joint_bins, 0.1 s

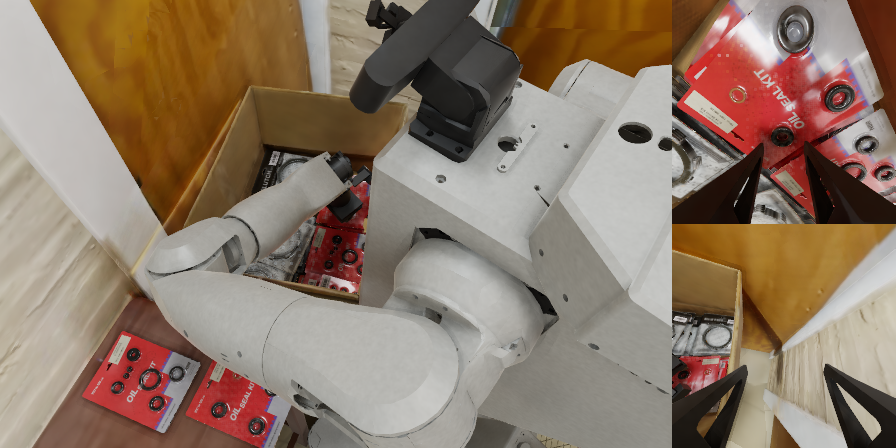R joints 2 -5 -33 130 55 -38 83, 469 -430 212, 78 3 -63, 33 -87 37, 89. L joints 62 6 -110 -82 34 54 23, 388 -204 -120, 1 -14 -99, -97 23 -4, 47. Camera -14 342 979, 31 -40 -86, -79 -61 0

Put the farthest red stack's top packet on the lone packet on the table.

128 128 128 128 128 128 128 252 124 129 132 129 118 129 133 133
